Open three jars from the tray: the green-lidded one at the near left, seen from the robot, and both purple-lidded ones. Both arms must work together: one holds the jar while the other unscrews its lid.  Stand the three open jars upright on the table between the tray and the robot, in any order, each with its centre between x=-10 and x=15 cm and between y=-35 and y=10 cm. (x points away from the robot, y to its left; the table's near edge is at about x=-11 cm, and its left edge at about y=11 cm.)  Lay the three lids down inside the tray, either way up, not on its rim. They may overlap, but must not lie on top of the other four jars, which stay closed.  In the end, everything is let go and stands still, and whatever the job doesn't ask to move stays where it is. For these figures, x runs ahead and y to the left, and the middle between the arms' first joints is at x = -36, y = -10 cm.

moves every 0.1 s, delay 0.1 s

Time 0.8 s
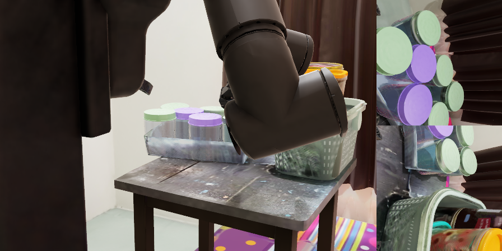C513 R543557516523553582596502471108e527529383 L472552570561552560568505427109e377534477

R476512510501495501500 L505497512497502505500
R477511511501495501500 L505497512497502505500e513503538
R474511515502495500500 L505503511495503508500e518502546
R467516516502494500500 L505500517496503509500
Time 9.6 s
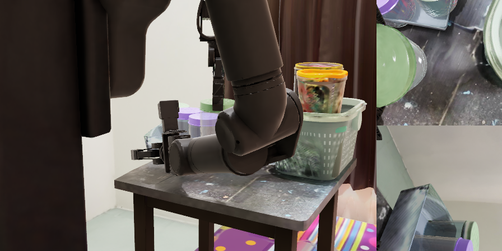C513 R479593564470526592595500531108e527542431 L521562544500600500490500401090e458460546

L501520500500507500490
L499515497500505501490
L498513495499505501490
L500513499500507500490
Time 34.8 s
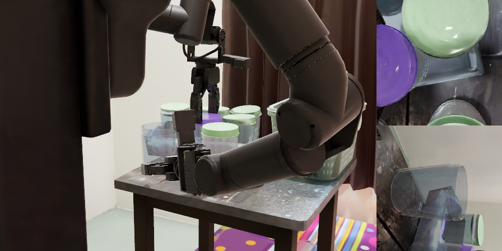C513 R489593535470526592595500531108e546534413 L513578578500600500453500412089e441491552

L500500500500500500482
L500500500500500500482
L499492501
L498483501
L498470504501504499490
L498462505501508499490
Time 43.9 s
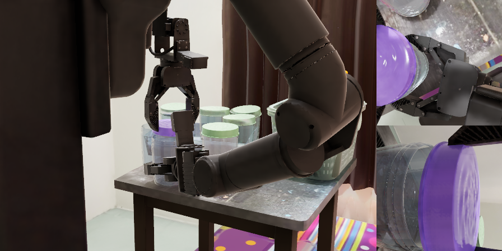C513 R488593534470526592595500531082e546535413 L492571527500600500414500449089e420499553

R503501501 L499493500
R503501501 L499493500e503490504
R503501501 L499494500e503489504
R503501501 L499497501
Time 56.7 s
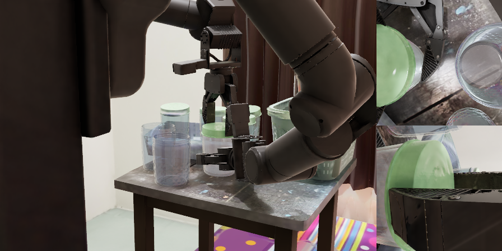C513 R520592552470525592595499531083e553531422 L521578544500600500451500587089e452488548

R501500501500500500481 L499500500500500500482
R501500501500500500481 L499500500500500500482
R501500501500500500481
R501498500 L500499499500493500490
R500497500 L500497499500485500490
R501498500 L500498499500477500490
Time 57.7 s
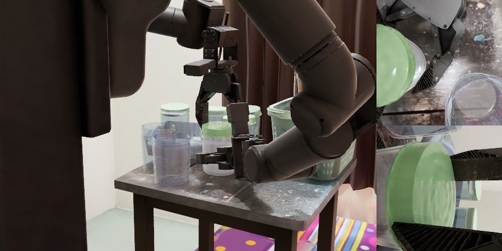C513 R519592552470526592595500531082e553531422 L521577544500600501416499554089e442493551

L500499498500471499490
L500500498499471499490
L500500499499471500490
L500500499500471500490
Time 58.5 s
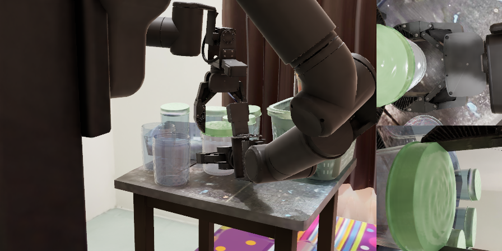C513 R519592552470526592595500531082e553531421 L522577544500600500405500470089e437504548

L500500499500471500490
L500499499500476500490
L499499499499481500490e510495499
R500501500 L499496499499490500490e506489504
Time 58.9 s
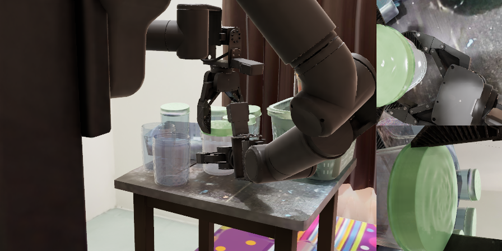C513 R519592552470526592595500532082e553531421 L522577544500600500423500436089e441506545

R500502500 L499491500
L500487500
L499486500
L499488501
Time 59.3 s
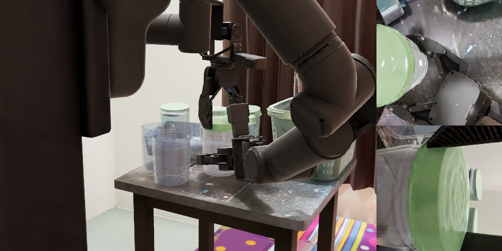C513 R519592551470526592595499531082e553531421 L522573544500600500427500432089e443503546

L500490501e502485507
L500492500e502484507
L500490503
L500492501
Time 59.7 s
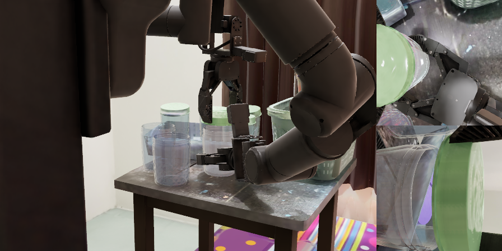C513 R520592551470526592595499531082e553531421 L522569544500600499427499432089e443498548

L500492500
L500493500
L500496500
L499498500e501493503
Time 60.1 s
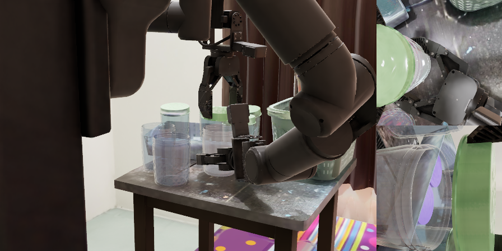C513 R519592552470526592595499531082e553531421 L522567544500600500427500432089e444497549

Le501493502
L500498501
hold
hold
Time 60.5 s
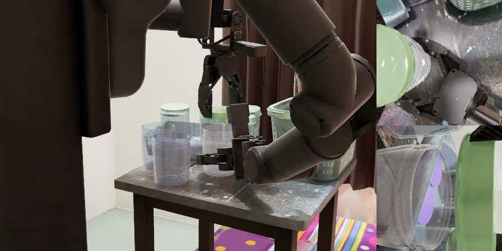C513 R519592552470526592595500531082e553531421 L522567544500600500427499432089e443495549

R500500500500500500527 L494499513501504500490
R500500501500500500527 L489498527501508500490
R500500500500500500522 L485498535501509500490
R500500500500500500510 L486497536500510499490
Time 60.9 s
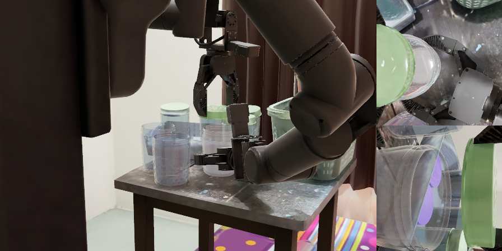C513 R519592552470525592595500531102e553531422 L518567550499600500421500438089e439494552

L486497535500510499490
L490497526501506500490
R503501492 L491498525501506500490
R506501484 L489498529500509500490
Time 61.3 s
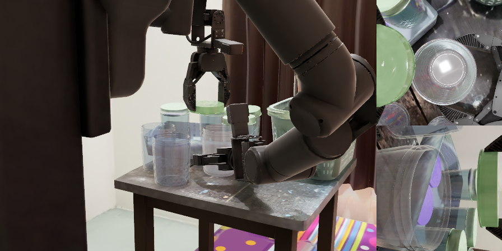C513 R519592551470525592595500531108e553531421 L514566562500600501414500449089e430491555

R508502478 L484498537500509500490e484487506
R505501484 L491497526501506499490
R506500480 L490497526501506500490
R508498473 L488499529500509500490
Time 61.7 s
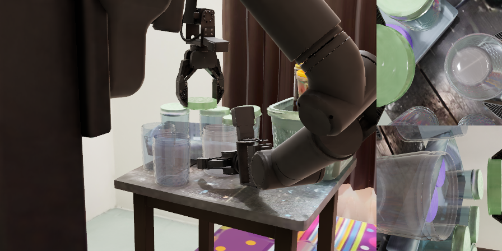C513 R522592545470525592595499531108e555529416 L509565573500600501408501461089e425488557

R511501467 L484498538501509500490
R507501477 L489498526501505500490
R505494481 L491509521500506500490
R505486481 L492521520500511500490
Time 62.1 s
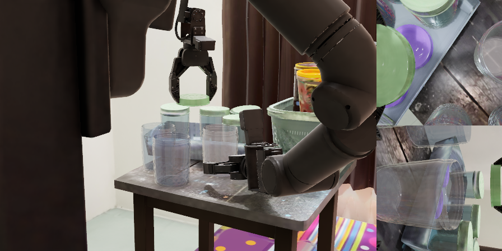C513 R525591535470526592595500531108e558525409 L505566584501600501404501472089e423486557

R506487481 L489524522501510501490
R505489484 L493529511500504501490
R504488486 L498534503
R503490489 L499531498
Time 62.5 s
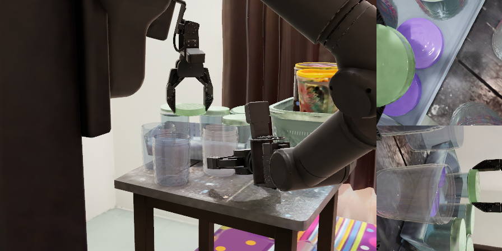C513 R527586528470525592595500531108e562520404 L502575591501600502402502482089e426488556

R502491491 L498528498
R502492492 L499527500
R501495494 L498519499
R501496494 L499514499
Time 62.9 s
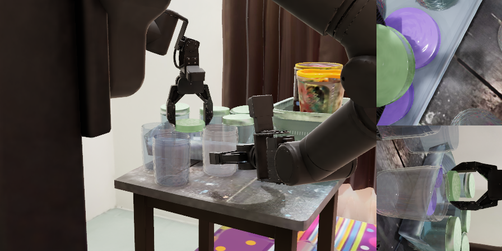C513 R528583525470525592595499531108e565516401 L502586591501600501402501482089e430493554

R501494494 L500515500
R502496496 L499512499
R501499498 L498510499
L500510500
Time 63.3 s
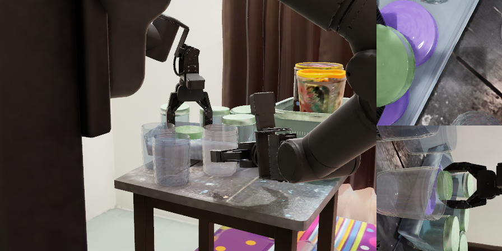C513 R529581524470525592595500531108e566515400 L502591591501600501402501482089e432495553

L500508499
L499507499
L500507500
L499507499
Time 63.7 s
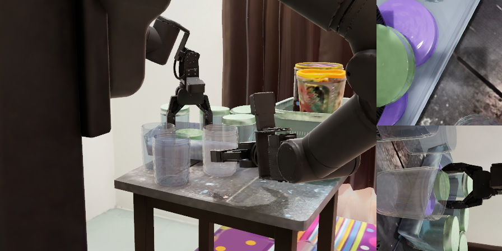C513 R529581523470525592595500531108e565515400 L502594591501600501402501482089e433496552

L500506499
L500507500
L500508499
L499508499
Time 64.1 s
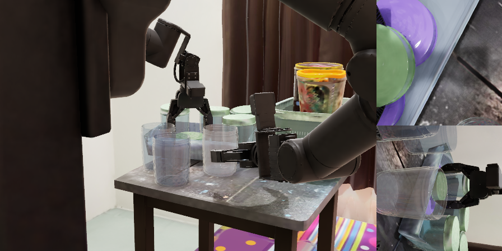C513 R529581523470526592595500531108e566514400 L502596591501600501402501482089e435497552

L499505499
L499502500
hold
hold
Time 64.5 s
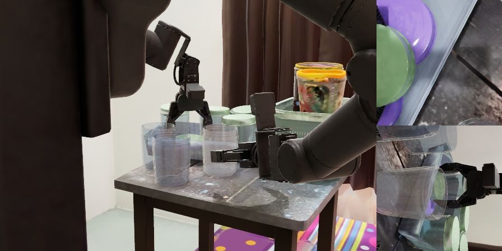C513 R529581523470526592595500531108e566514400 L502598591501600501402501482089e435498551

hold
L500500499500501500514
L500499499500500500510
L500487500500500500508
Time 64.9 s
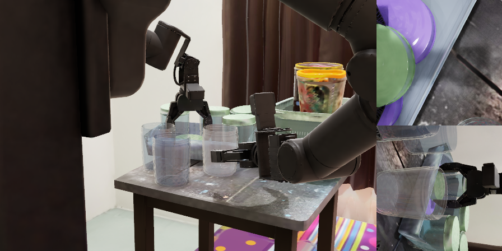C513 R529581523470526592595500531108e566514400 L502598590501600501402501482093e435497551

L500475500
L502460502
L503451501
L503448502
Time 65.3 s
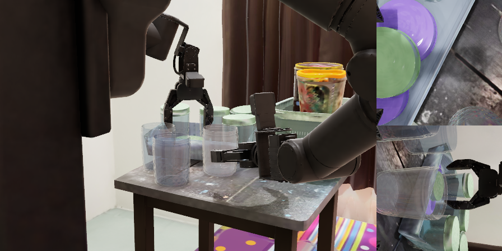C513 R529581523470526592595500531108e566514400 L501587590499600501402500482098e430493554

L503448502
L499449501
L496449501
L489451500
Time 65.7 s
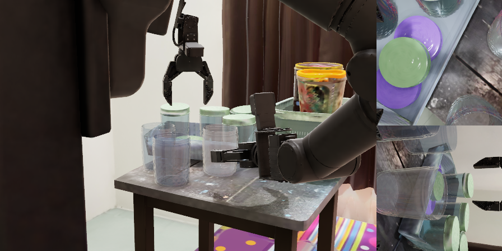C513 R529581523470526592595500531108e566514400 L500567590500600501402500482098e423485557

L483452500e472487503
L489471501e482495501
L499490501
L501500498
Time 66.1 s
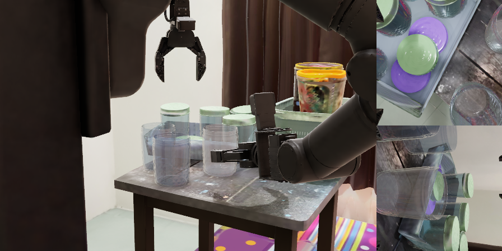C513 R529581523470526592595500531108e566514400 L495553590501600501402501482098e415481559

hold
hold
hold
hold
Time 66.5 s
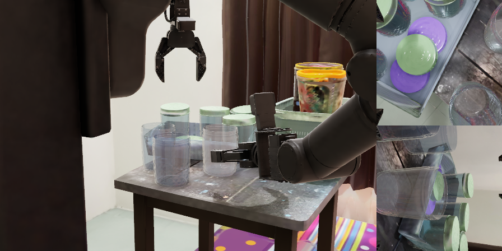C513 R529581523470526592595500531108e566514400 L495553590501600501402501482098e415481559

hold
hold
hold
hold
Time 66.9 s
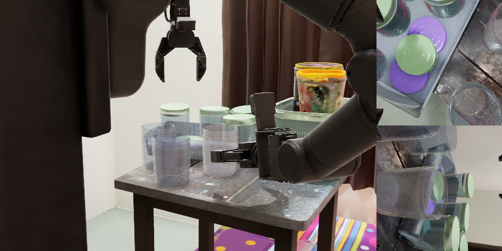C513 R529581523470526592595500531108e566514400 L495553590501600501402501482098e415481559

hold
hold
hold
hold
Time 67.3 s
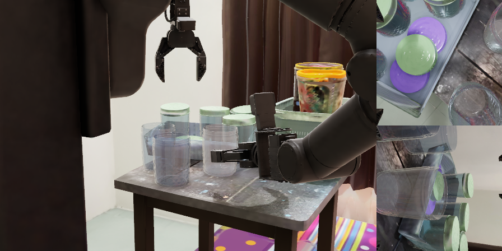C513 R529581523470526592595500531108e566514400 L495553590501600501402501482098e415481559

done
